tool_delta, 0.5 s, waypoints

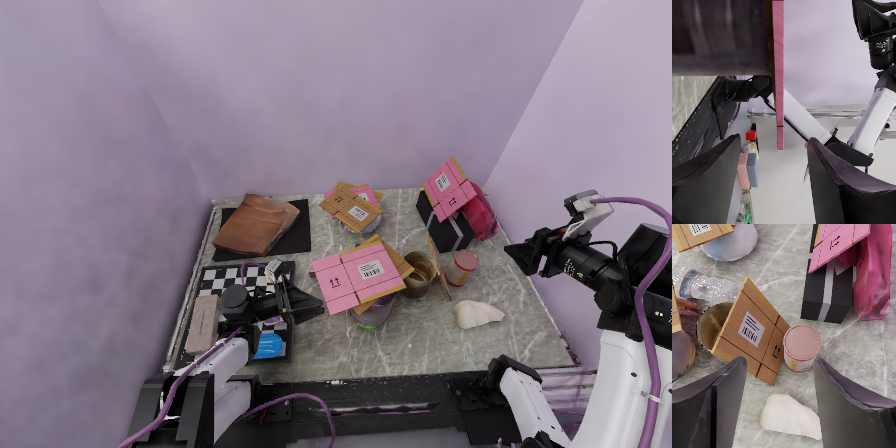R 370 479 321, -30 34 89, 95 0 32, 48. L -66 646 263, 95 1 32, 2 -100 -2, 48. Camera 826, -2 78 63, 100 3 0

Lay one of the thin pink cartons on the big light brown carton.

R500500500500500500501 L506503526499503499486
